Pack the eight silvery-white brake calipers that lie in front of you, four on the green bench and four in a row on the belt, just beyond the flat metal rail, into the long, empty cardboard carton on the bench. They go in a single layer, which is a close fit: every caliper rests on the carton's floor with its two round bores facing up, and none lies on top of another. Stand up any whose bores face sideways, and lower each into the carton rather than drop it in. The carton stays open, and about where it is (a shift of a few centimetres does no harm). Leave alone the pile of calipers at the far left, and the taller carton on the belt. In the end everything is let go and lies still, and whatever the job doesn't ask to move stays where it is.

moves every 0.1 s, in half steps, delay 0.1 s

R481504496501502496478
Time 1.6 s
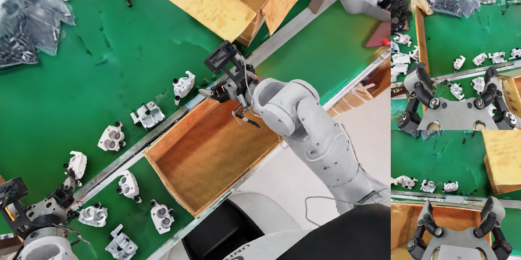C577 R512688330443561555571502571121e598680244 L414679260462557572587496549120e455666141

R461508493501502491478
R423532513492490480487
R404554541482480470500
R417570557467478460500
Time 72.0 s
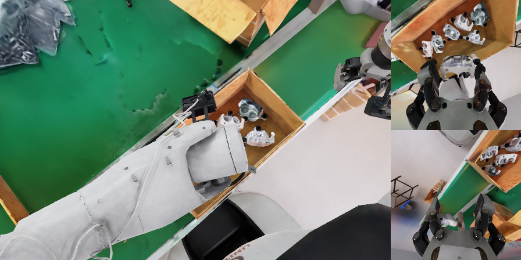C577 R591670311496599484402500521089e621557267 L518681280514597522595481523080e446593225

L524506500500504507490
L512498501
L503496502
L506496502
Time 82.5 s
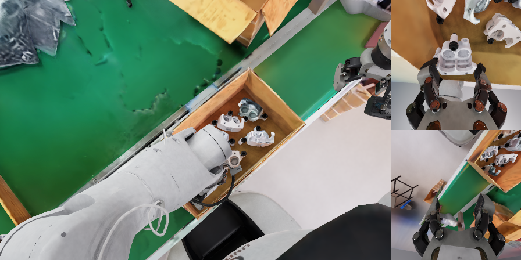C577 R591670311496599484402500521089e621557267 L509709255510597477577507563080e465589233

L501562498
L501556498e491558506
L502550497e489556502
L505540496
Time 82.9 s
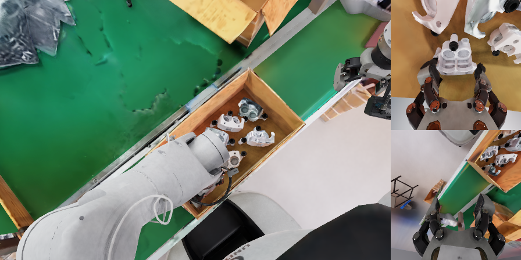C577 R591670311496599484402500521089e621557267 L509720256509597477578508562080e465599235

L502536497
L501520498
L504508498
hold
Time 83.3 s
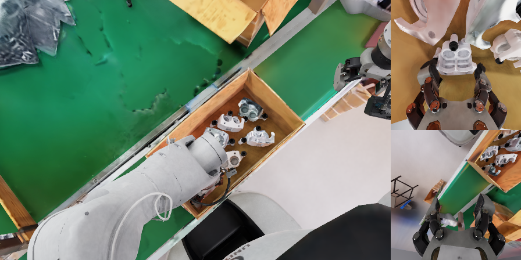C577 R591670311496599484402500521089e621557267 L509726255510597477577507563080e465604235

hold
hold
hold
L501500498498500499514
L501500498500500500510
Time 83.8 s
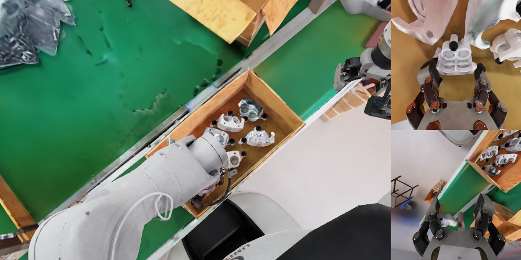C577 R591670311496599484402500521089e621557267 L510726255510597476577507563080e465604235

L500500500500500500507
hold
hold
hold
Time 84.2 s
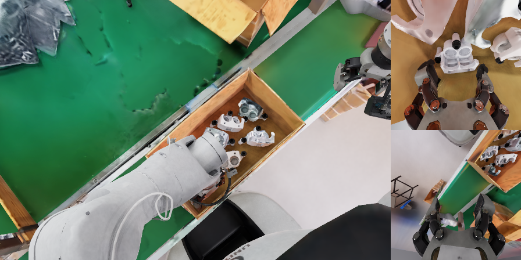C577 R591670311496599484402500521089e621557267 L510726255510596476577507563089e465604235

L499478502
L499456502
L497424508
L495404511502502501500
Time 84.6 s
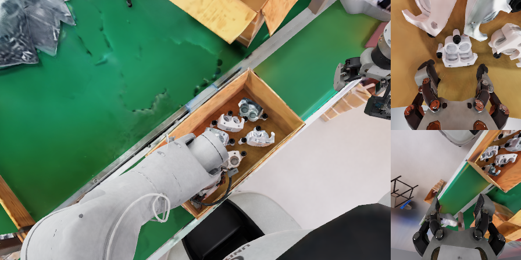C577 R591670311496599484402500521089e621557267 L510720255510596476577508563089e464599234

L474388528505510503500
L455380537505516506500
L418390531510516507500
L395406515514518505500
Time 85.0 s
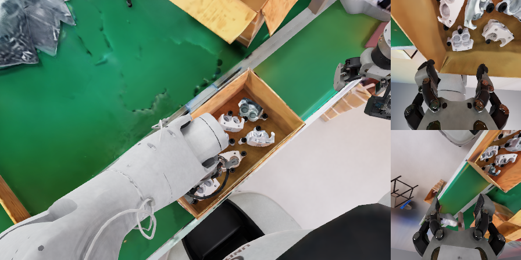C577 R591670311496599484402500521089e621557267 L503698260506597477582508556089e461583230

L376424497515518503500
L369436490515518503500
L364446482513516502500
L364450479513516502500
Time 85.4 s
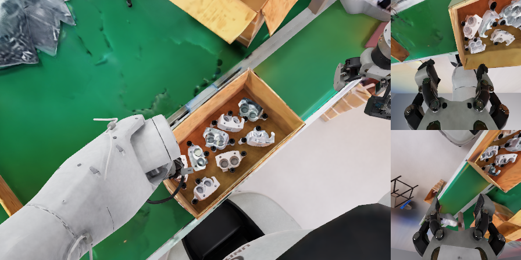C577 R591670311496599484402500521089e621557267 L478683260501599488590504544089e450567216

L371454476514516500500
L379456478514514500500e437478408
L410470479510510500500e448494430
L443484485507506497500
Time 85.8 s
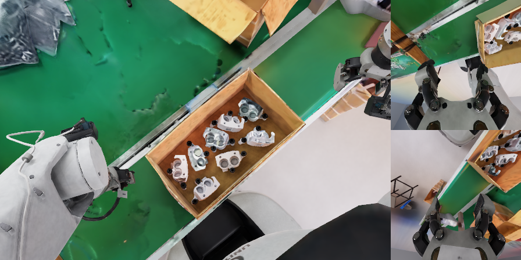C577 R591670311496599484402500521089e621557267 L452674257499600498595501533089e440560200

L472494491
L491498496
hold
hold
